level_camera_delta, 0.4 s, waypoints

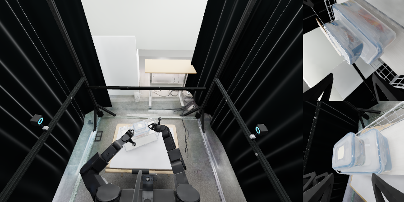R 12 1067 698, -79 46 41, 57 80 21, 60. L -169 1066 632, 33 49 81, -57 79 -25, 64. Camera 1412, 1 71 71, 100 -2 0

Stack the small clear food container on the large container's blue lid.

R540473466504501500501 L508475450502502499501
